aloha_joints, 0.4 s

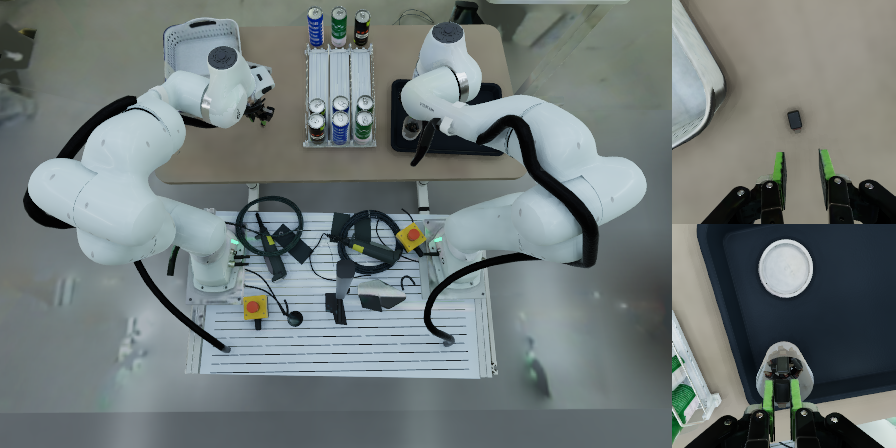R joints 17 -23 6 -147 1 123 37, 370 -251 113, 0 0 -100, -25 -97 0, 14. L joints -19 -22 -4 -154 -2 139 -6, 382 250 69, 10 -3 -99, -27 -96 0, 34. Camera -242 6 1151, 24 0 -97, -1 -100 0
[-0.333, -0.390, -0.077, -2.692, -0.040, 2.418, -0.111, 0.40, 0.294, -0.402, 0.097, -2.559, 0.025, 2.155, 0.647, 0.16]

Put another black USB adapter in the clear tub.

[-0.329, -0.386, -0.076, -2.697, -0.039, 2.426, -0.116, 0.39, 0.299, -0.433, 0.103, -2.587, 0.028, 2.150, 0.656, 0.00]
